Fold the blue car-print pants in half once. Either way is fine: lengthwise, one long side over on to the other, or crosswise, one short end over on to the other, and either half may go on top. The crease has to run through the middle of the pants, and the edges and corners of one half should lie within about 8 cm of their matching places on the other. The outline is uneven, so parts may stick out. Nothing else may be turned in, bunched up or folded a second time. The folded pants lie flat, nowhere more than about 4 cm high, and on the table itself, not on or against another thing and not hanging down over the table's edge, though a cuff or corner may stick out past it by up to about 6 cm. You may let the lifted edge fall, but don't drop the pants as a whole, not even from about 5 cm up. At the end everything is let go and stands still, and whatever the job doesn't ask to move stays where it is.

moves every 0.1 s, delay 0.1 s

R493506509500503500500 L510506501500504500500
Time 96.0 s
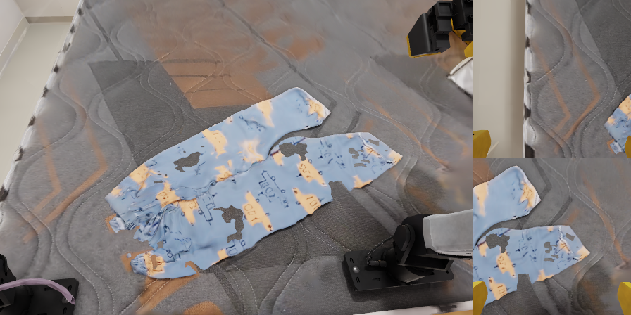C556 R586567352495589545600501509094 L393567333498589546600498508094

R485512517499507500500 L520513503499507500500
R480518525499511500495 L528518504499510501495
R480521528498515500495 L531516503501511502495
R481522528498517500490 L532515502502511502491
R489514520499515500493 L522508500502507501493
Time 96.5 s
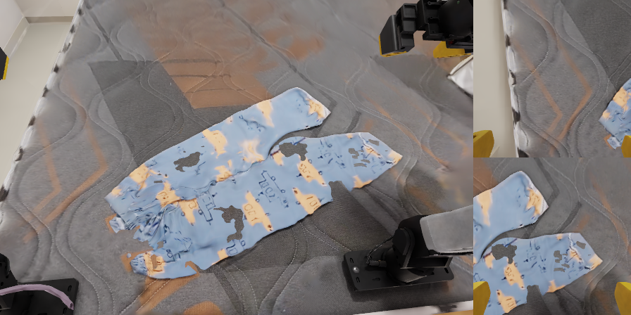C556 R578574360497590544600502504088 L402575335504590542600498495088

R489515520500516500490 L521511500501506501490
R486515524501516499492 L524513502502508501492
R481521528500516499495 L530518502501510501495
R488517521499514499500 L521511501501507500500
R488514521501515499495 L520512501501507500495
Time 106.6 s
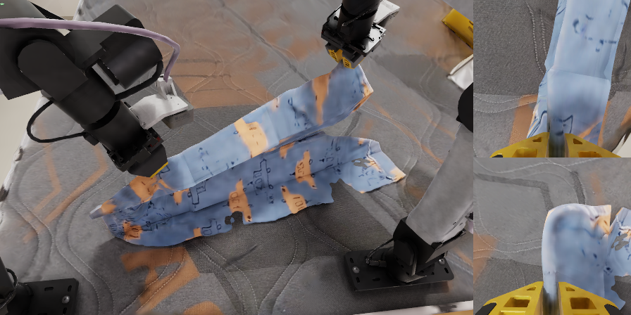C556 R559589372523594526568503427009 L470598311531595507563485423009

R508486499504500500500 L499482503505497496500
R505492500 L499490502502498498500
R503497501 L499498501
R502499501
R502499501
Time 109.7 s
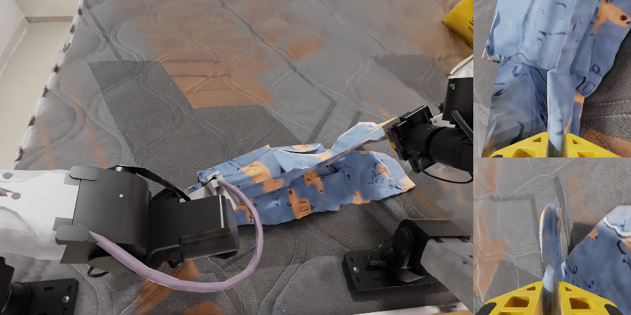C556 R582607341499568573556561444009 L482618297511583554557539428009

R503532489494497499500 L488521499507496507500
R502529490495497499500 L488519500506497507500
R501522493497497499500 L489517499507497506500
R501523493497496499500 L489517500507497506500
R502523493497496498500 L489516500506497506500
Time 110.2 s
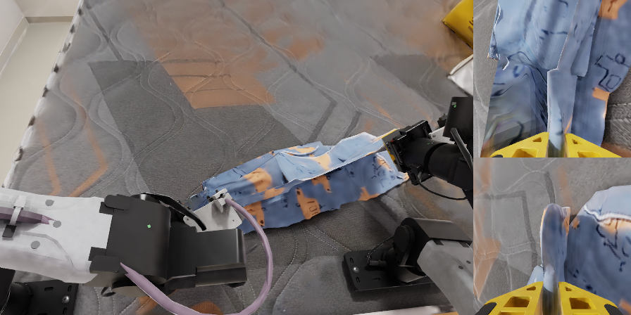C556 R583613338498567574554563444009 L483622295506580560556547432009

R501522493496497498500 L488514501505497506500
R501520494495497497500 L488512502504498505500
R501519495494497497500 L488510502502498504500
R501519495494497497500 L488509502502498504500
R501519495494497497500 L488509502502498504500
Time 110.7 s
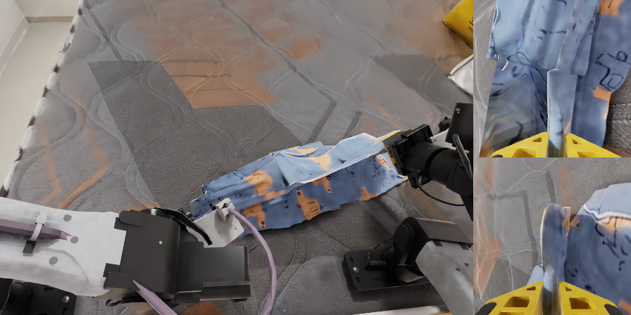C556 R584613337496566575554565446009 L483624294505577563555551434009

R501519495494497497500 L488509502502498504500
R500517496495497497500 L488509502501498504500
R500515496495497497500 L489508502501498503500
R500514496495498497500 L491506502500498503500
R501513497496498497500 L493504501
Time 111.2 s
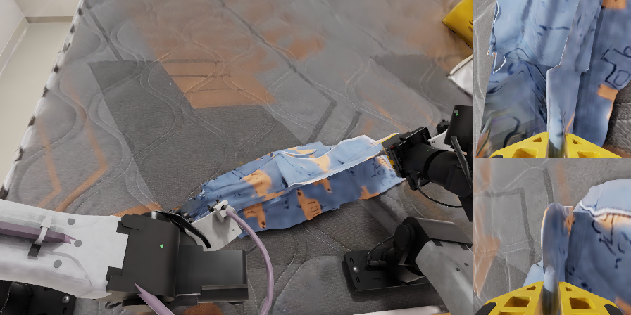C556 R583615337495567574554564446009 L482625295503576565555553435009

R502511497496498496500 L495503501
R502510498496498496500 L496502501
R502508498497499497500 L498501501
R502508498497499497500
R502507498498499497500
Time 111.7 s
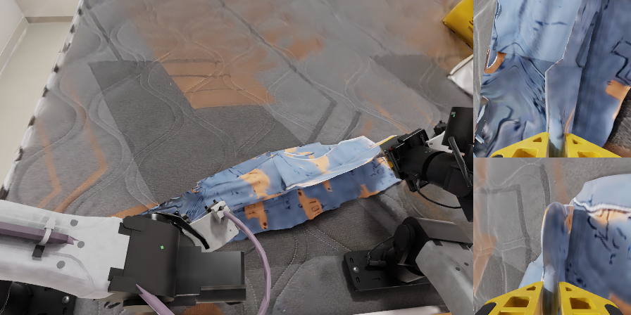C556 R583616337495568573555563445009 L481626295501576565555553436009

R502507498498499497500
R502507498498499497500
R502506499498499497500
R502506499498499497500
R502506499498499497500
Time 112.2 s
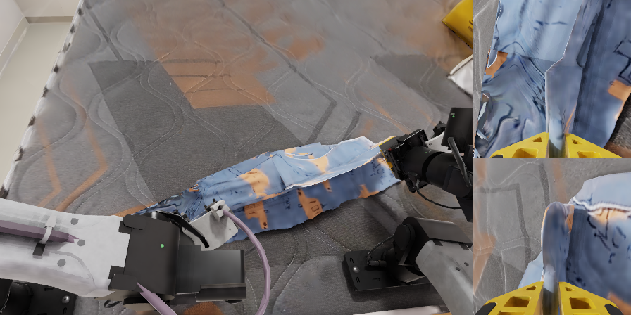C556 R583617337495568573555563445009 L480626295501576565555554436009

R503506499498500497500
R503506499498500497500
R503505499498500497500
R503505499498500497500
R503505499498500497500
R503505499498500497500
R503504499498500497500
R503504499498500497500
R503504499498500497500
R503504499498500497500
R503504499499500497500
R503504499499500497500
R503504499499500497500
R503504499499501497527 L501499500501501500528
R503503499499501498527 L501499500501500499528
R500500500500500500515 L506497500501501497514
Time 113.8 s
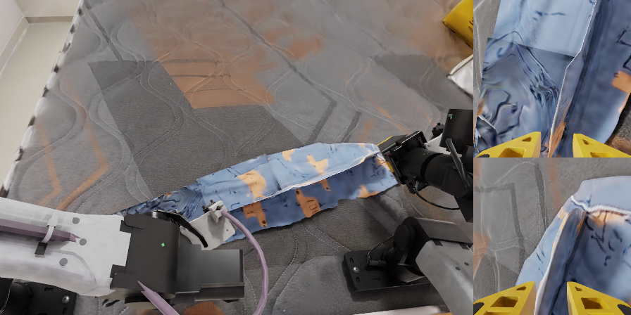C556 R585619336498570572558559444028 L478627295498577563553555435029

R495498501500499503500 L508496500502501496500
R494498501500499504500 L507496500502501496500
R494498501500499504500 L506496500501501497500
R495491501500497502500 L501484501501498496500
R495486501500494500500 L498473502500495495500
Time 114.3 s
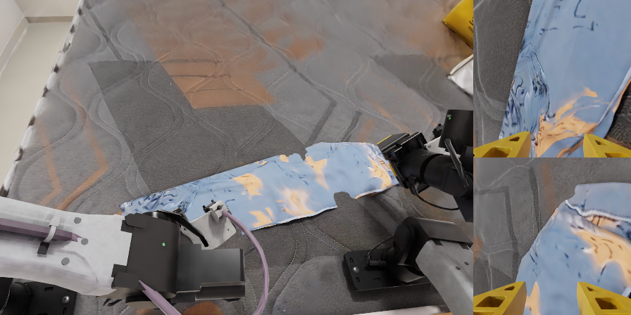C556 R585619336500571571559557443036 L479627295499577563554554435036

R495478502499492498508 L492461505500492492508
R497468505501489495508 L493452509499490487508
R498466507501489494500 L491452511499489485500
R498467506501488493505 L485457512499489486505
R497468506501487493505 L480463512498489487505
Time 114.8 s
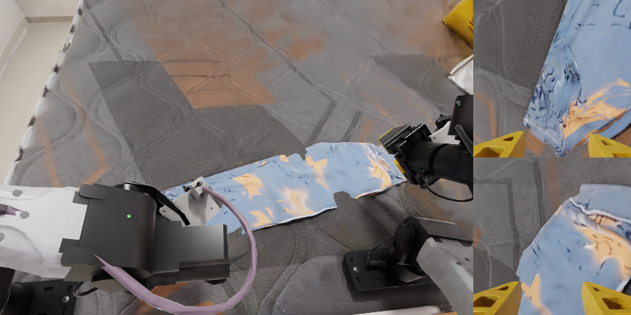C556 R585614336497574567565552445044 L472615298495578563562552441044

R498468506501487493500 L477465513497489488500
R498468507501487493506 L474469513497490488505
R498468508501487493506 L472472513497490489505
R498469508502488493500 L470475513497491490500
R498469509502488493506 L467479513497491492505
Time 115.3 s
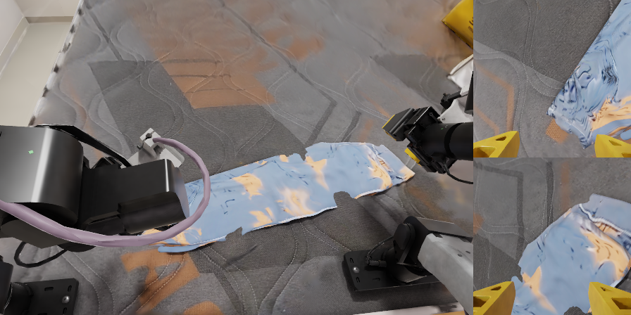C556 R585606337495578563577543453052 L460603304496579561577542451052

R499470509501488493506 L465482513497492493505
R499470510501488493500 L465485512497494494500
R499470511501487493500 L463487511496494495500
R499470511501487493500 L463489510496495496500
R499472511501488494500 L466491509496496496500
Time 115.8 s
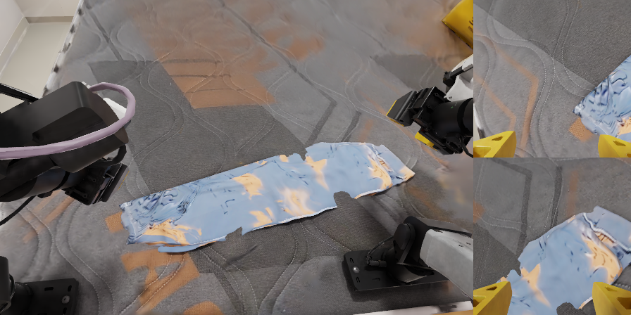C556 R585598340494581558586534461058 L445595311495581559588531465057

R499477509502491496500 L478495505496500498500
R498480508502492496500 L483497503496501498500
R498482507502493497500 L485498503496501498500
R498482508502493497500 L485496503497500497500
R498483507502494497500 L489495502498501497500
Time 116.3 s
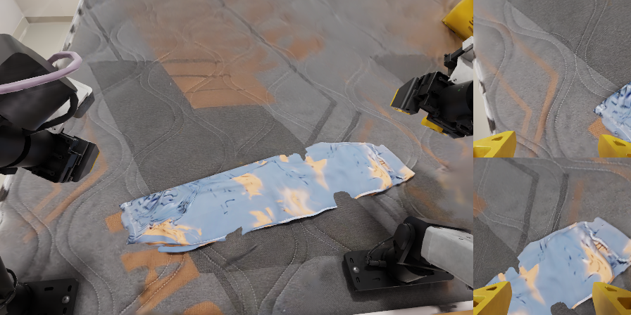C556 R586594343493582556591529469058 L434593315493583556592527472057

R498484506502494498500 L492495501498502497500
R499485505502495498500 L495495501499502497500
R498486505502496498500 L496494502499502497500
R498486505502496499500 L496493502500502497500
R498486505502496499500 L496492503500502496500
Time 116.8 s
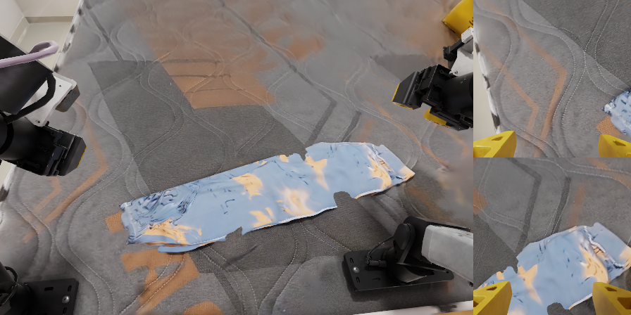C556 R586592344493583555593526473058 L429593316492584553593525474057

R498486505502496499500 L497491502501502496500
R498487503502497499500 L501491502501502496500
R498488502502497500500 L503491501502503497500
R498489502502498500500 L504491501502503497500
R497489503503498500500 L504491501502502497500
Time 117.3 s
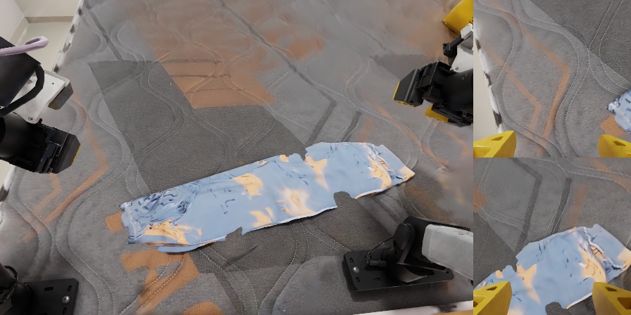C556 R586591345493584554594525475058 L427593317493585552594524474057

R497489503503498500500 L504491501502502497500
R498491502 L504491501502502497500
R498494501 L503491502502502497500
R498498500 L502492502502501497500
L502495501
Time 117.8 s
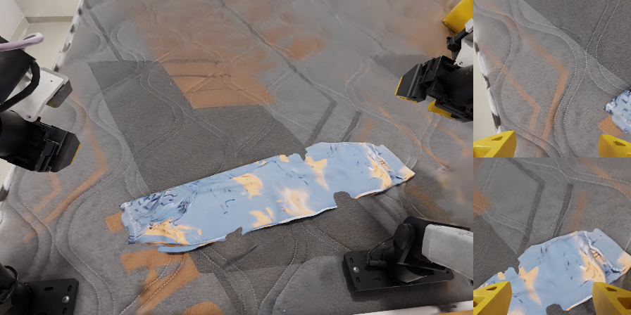C556 R586588346493582556594524476058 L428591317495585553594522473057

L501498500
hold
hold
hold
hold
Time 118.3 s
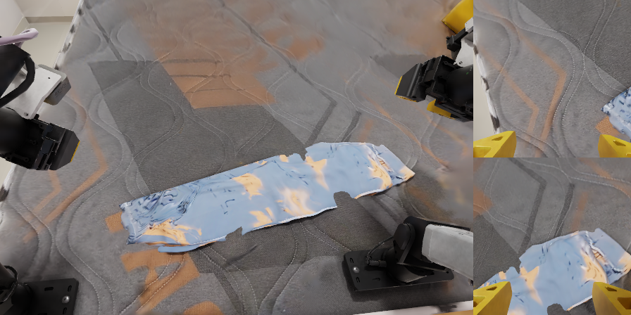C556 R586588346492582556594525476058 L428591317496585553594521473057

hold
hold
hold
hold
hold
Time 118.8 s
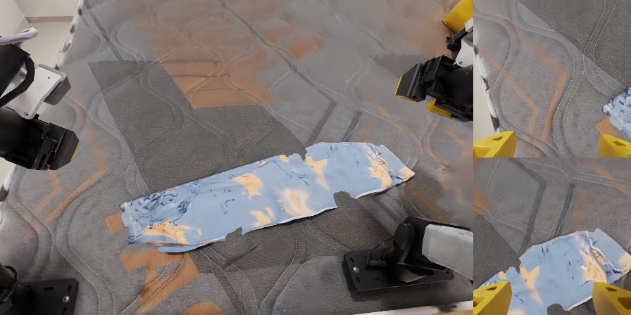C556 R586588346492582556594525476058 L428591317496585553594521473057

hold
hold
hold
hold
hold
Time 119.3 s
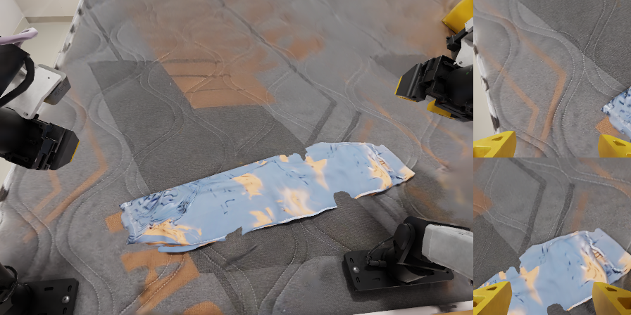C556 R586588346492582556594525476058 L428591317496585553594521473057

done
